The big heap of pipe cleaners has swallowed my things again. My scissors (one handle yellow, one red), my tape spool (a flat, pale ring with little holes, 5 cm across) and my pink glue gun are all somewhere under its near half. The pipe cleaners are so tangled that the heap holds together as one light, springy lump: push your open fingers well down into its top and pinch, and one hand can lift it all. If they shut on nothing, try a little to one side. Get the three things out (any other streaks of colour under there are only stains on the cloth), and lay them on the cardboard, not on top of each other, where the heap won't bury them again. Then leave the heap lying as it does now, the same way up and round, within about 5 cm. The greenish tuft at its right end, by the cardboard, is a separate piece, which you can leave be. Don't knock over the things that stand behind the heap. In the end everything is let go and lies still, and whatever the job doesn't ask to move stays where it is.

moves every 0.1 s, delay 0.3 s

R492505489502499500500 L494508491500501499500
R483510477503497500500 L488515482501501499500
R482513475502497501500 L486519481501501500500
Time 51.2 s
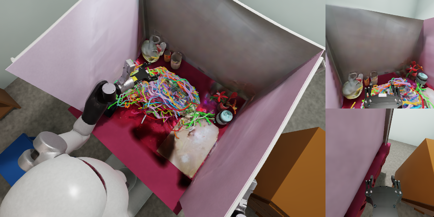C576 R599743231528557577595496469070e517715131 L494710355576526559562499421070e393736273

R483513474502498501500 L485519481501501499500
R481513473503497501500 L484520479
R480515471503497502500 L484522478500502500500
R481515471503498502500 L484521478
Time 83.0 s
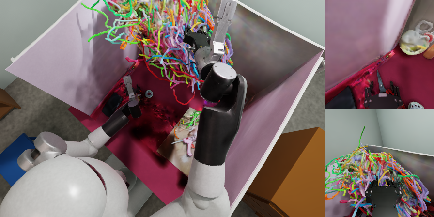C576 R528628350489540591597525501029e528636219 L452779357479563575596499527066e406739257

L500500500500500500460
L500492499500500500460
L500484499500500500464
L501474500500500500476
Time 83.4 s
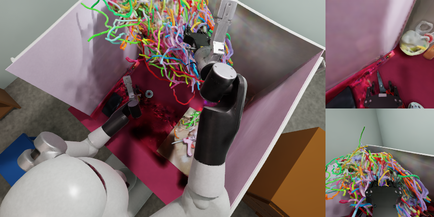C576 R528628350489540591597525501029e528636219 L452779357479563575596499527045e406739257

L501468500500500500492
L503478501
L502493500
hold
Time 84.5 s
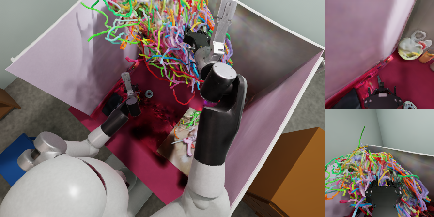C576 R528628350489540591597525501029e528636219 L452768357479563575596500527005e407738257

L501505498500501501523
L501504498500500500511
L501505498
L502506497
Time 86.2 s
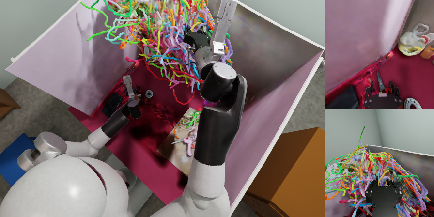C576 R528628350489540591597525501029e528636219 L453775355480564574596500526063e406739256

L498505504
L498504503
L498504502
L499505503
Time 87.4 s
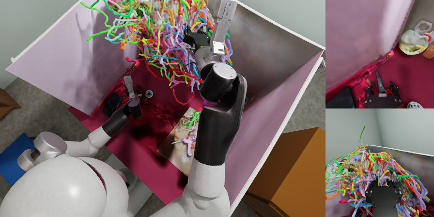C576 R528628350489540591597525501029e528636219 L453779357479563575596499527064e406739257

L500501500500500500460
L500501500500500500460
L500501500500500500467
L500501500500500500479
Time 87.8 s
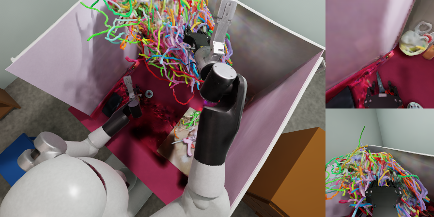C576 R528628350489540591597525501029e528636219 L453779357479562575596499527042e406739257

L500500500500500500480
L500500500500500500480
hold
hold
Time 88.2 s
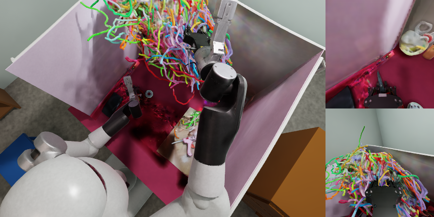C576 R528628350489540591597525501029e528636219 L453779357479562575596499527021e406739257

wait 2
L500492500
L500483500
L500472501
L500466501
L501477502
L501491502
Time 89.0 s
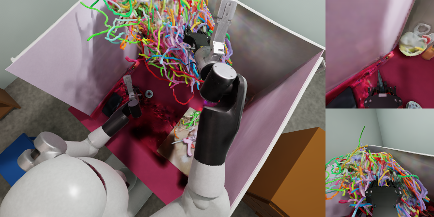C576 R528628350489540591597525501029e528636219 L453775357479563575596500527020e406739257

L500498501
L500498501
L500498501
L500498500
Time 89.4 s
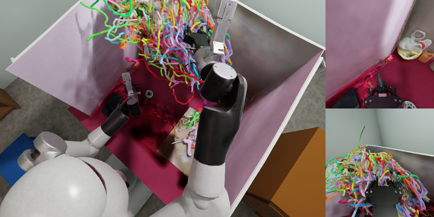C576 R528628350489540591597525501029e528636219 L453768357479562575596499527020e407738257

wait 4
L507495492500505500490
L515490483500509501490
L520490476500512501490
L522490474500513500490
L523492473500514500490
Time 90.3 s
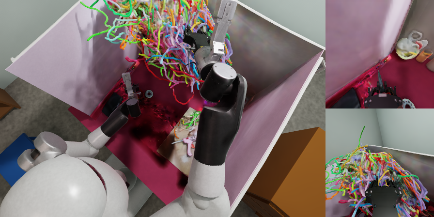C576 R528628350489540591597525501029e528636219 L455766355482562576597499523020e406739256

L522493473501515501490
L522496472500516501490
L522498472500517500490e484501489
L522499472500517500490e483500491
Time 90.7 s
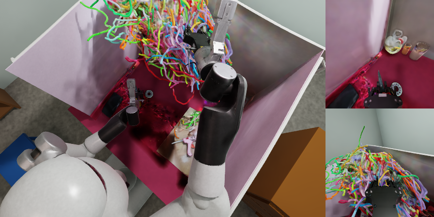C576 R528628350489540591597525501029e528636219 L464762345497562579600500504020e402739252

L521500471500517501490
L522499472500518500490
L522499471500519500490
L521499471500519500490
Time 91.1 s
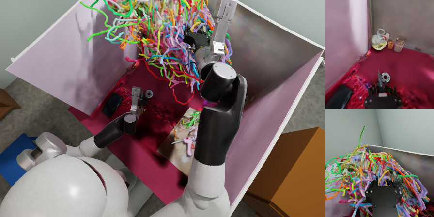C576 R528628350489540591597525501029e528636219 L474760334516561577598500480020e396740249

L521500471500519500490
L521500472500519501490
L521499472500519501490
L522497472501519500490
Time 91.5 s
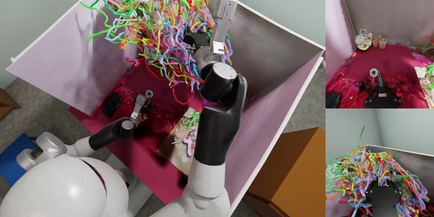C576 R528628350489540591597525501029e528636219 L484759322537561570589499454020e388739251

L522498472501520500490
L522499472500520500490
L521498474501520500490
L522497473501520500490
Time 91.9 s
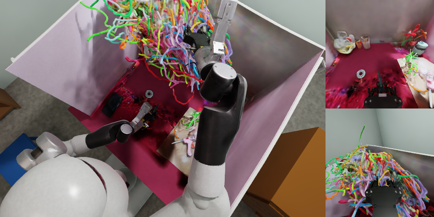C576 R528628350489540591597525501029e528636219 L493758310555561557572499431020e383738257

L521498473501519500490
L521498473501519500490
L521499474501519501490
L521499474501519501490
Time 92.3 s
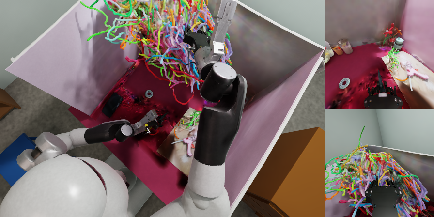C576 R528628350489540591597525501029e528636219 L503757298570561538549499413020e382736268

L521499474501518500490
L521499475501518500490
L521499474501518500490e518486531
L521499475501518501490e521484530
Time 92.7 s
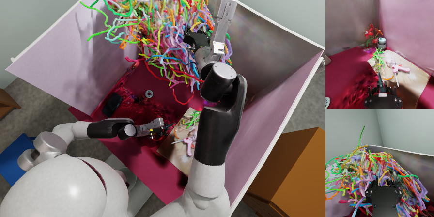C576 R528628350489540591597525501029e528636219 L512756285578561517522499402020e385733278

L520500474501519501490
L519501473502519501490
L519502472502519501490
L518503472502519501490
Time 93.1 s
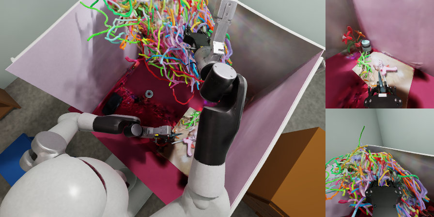C576 R528628350489540591597525501028e528636219 L521756273579561495495499400020e393727289

L516504472502519502490
L514505472502519502490
L513505474502519502490
L510508475503519503490
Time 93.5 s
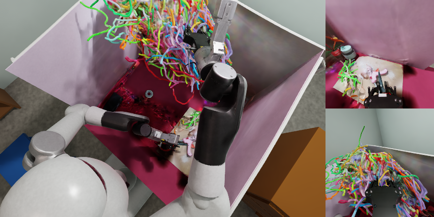C576 R528628350489540591597525501028e528636219 L528757261573563474467500406020e404721297

L510508475503519502490
L509509475503519502490
L508510476503519503490
L508509475503519503490
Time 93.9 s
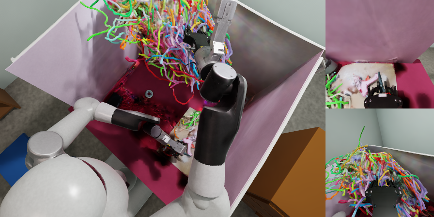C576 R528628350489540591597525501028e528636219 L533760249561566456441501419020e417713301

L509509475503519503490
L508515478502516503490
L507521483502513502490
L502528491501507501490
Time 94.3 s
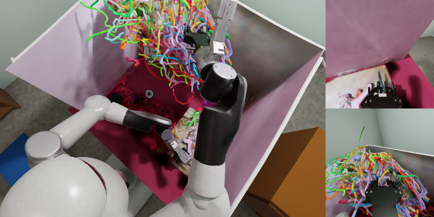C576 R528628350489540591597525501028e528636219 L535764238544570443421501439020e432707298

L500530497
L498526500
L498518498
L499509499500500500516
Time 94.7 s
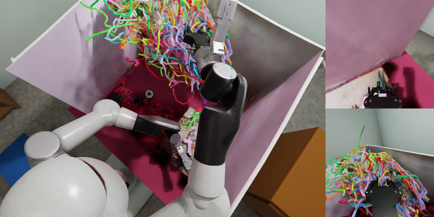C576 R528628350489540591597525501028e528636219 L538772233534572439412501452020e442704292

L499504499500500501516
L499501499500500501513
hold
hold
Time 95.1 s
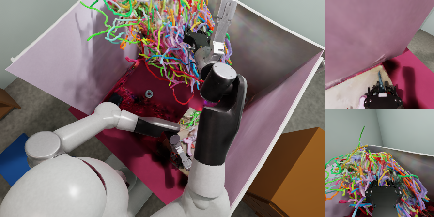C576 R528628350489540591597525501028e528636219 L538778233533572439412500452027e442707289

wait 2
L499492501
L500483501
L501473502
L501468501
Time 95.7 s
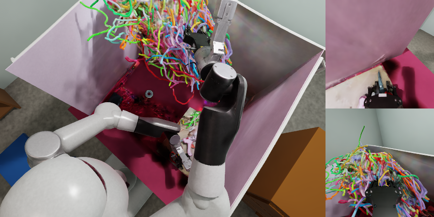C576 R528628350489540591597525501028e528636219 L537778232533572439412499452035e442706289

L501480502
L501493502
hold
hold
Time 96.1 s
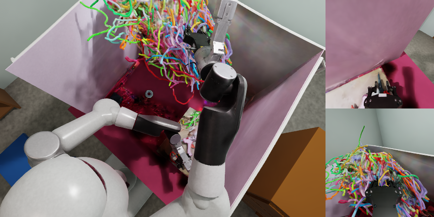C576 R528628350489540591597525501028e528636219 L537768232533572439412499452035e441703293

hold
L497500509500495499500
L494500517500490499500
L489501526499485500500
L487500530499482500500
L485501531499481499506
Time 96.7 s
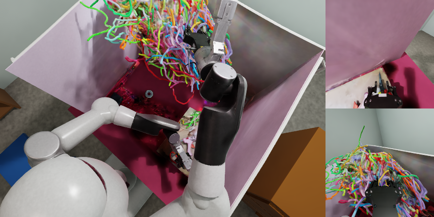C576 R528628350489540591597525501028e528636219 L537767235537572441415501448035e438704295

L485501529499481499506
L485501529499481500506
L486501529499481500500
L487501528499481499500
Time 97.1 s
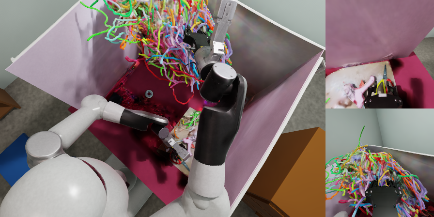C576 R528628350489540591597525501028e528636219 L533767247552571453432501427038e424709301

L487501528499481499500
L486501527498481499500
L486501527498481499500
L485502527499481500506
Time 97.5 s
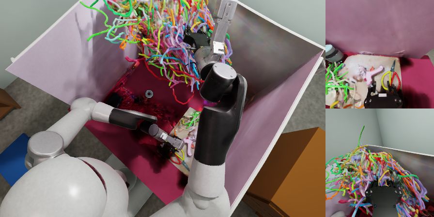C576 R528628350489540591597525501028e528636219 L528766260564570470455502411042e410716301

L486502527499481500506
L486502527499481500506
L486502528499481500500
L485502529498481499500
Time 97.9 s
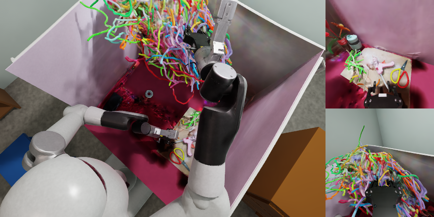C576 R528628350489540591597525501028e528636219 L523766273571569489483502402045e399723295

L485502528498482499500
L484502528499483500500
L484502527499484500500
L484503527498484500506
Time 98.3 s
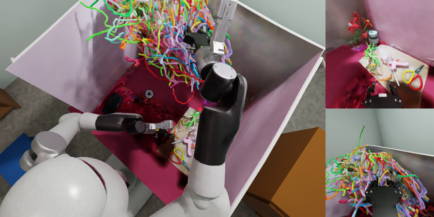C576 R528628350489540591597525501028e528636219 L517766286572569509511501401049e392729287

L483503528498485500506
L483503528499486499506e491502493
L483503528499486500500e492501495
L480504529500487501500
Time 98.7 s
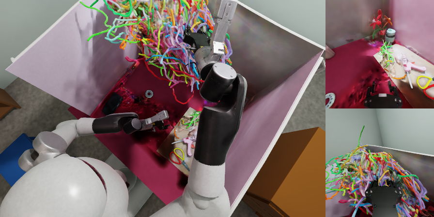C576 R528628350489540591597525501028e528636219 L510767299568569525534500406052e388732280

L481504529500487500500
L481505528499488500505
L481505528498488501505
L480505529499488501505
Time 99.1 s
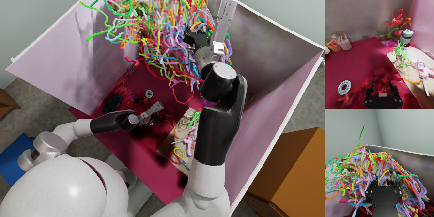C576 R528628350489540591597525501028e528636219 L502768312562569538552500415056e385733278

L481505528499489501500
L480506527499489501500
L480506528499489500500
L482506525499490500505
